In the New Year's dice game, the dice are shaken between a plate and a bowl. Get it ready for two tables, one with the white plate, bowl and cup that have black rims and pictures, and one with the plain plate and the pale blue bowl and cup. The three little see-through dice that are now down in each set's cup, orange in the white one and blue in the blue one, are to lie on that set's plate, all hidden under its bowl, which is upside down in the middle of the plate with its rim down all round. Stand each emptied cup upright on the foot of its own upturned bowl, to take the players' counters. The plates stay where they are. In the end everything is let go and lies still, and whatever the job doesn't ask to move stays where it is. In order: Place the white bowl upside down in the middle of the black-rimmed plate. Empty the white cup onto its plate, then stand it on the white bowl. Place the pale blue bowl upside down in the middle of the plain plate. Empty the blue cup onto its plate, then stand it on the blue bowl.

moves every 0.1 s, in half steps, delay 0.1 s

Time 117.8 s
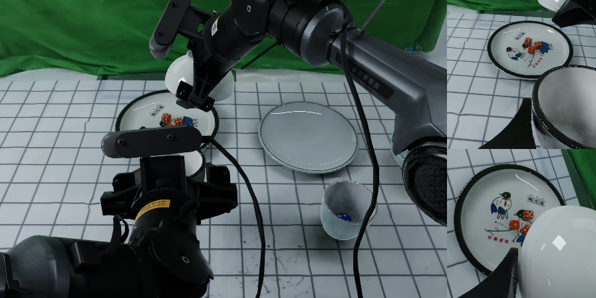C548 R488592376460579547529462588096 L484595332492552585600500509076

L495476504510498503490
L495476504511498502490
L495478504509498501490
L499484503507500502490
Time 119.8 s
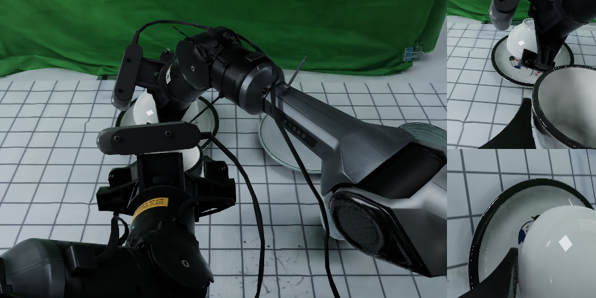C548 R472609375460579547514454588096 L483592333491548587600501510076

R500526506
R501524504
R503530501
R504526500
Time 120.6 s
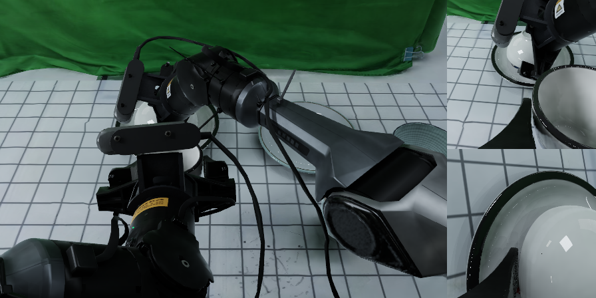C548 R471615376460578548514453587096 L483592333491548587600501510076

R504506499
R504502499499500498514
hold
hold
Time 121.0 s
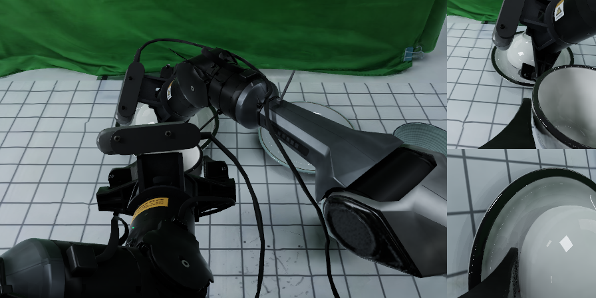C548 R472616376460579548513453588097 L483592333491548587600501510076

hold
hold
hold
R502500493
R499500486
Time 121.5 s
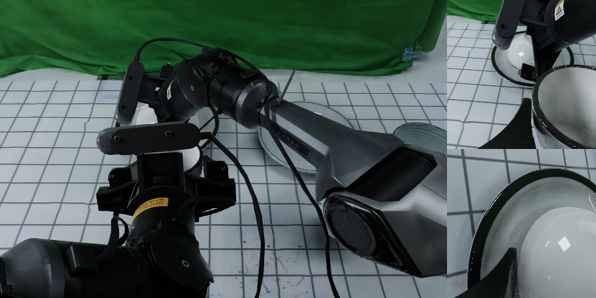C548 R472615376461579548513453587098 L483592333491548587600501510076

R505486481
R511476479
R518462474
R523462470
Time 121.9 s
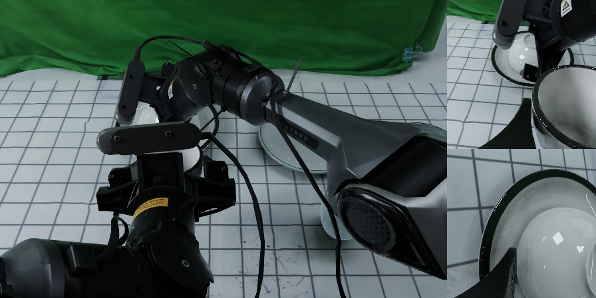C548 R473611373460578548512452587098 L483592333491548587600501510076

R539464485492506507500
R553464505486510514500
R545480510485510512500
R553484516479514517500
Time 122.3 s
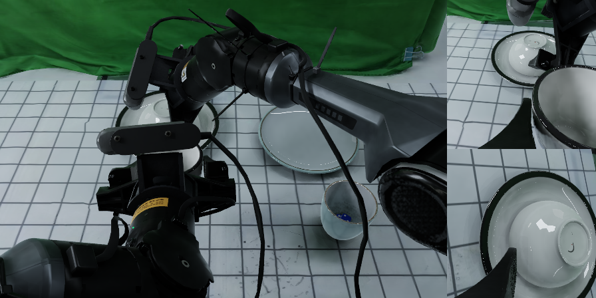C548 R478602372458577549517454587098 L483592333491548587600501510076

R556490511472516522500
R560488505465518526500
R563482503464518529500
R560482500462518530500
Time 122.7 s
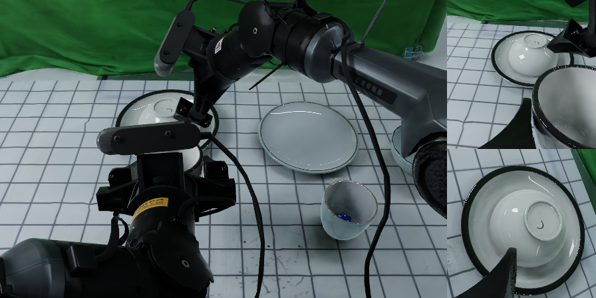C548 R488597375453576545531467589099 L483592333491548587600501510076

R557482497462516530500
R554482494463516532500 L496492529502494499490
R551480493463516532500 L492484557506490500490
R544482491467514530500 L491480581507486502490
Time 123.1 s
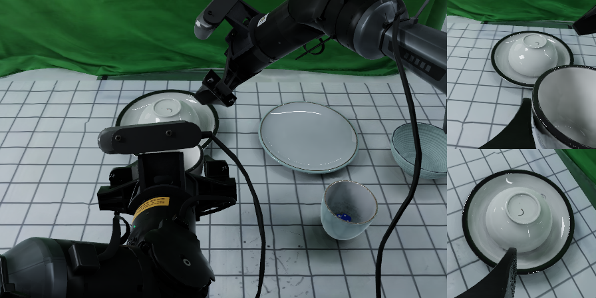C548 R498592377445574538545489588099 L483592334490548587599500511076

R539484489468512528500 L488480591508484503490
R532490490471510524500 L488482586508486503490
R532490490471510524500 L487482587507486502490
R532490490471510524500 L483482588507486502490
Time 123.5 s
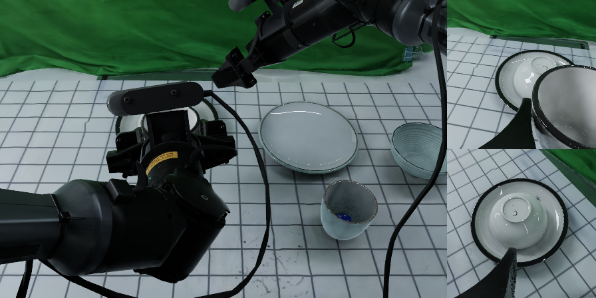C548 R505587378438570534553506585099 L481589348482544588598500520076

R532490490471510524500 L483482588505486502490
R532488490473510524500 L483482588506488504490
R532488488473508524500 L484482590508488503490
R530488488475508523500 L481484589507488502490
